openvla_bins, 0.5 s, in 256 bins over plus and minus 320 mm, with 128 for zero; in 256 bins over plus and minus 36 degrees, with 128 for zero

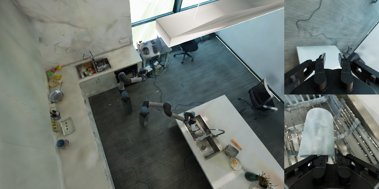R 922 584 2649, 4 86 50, -100 6 -3, 15. L 186 -365 2819, 70 37 61, 56 -82 -15, 35. Camera 2987, 0 -45 -89

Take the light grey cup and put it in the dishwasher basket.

126 121 118 128 128 128 0 128 128 128 128 128 128 106
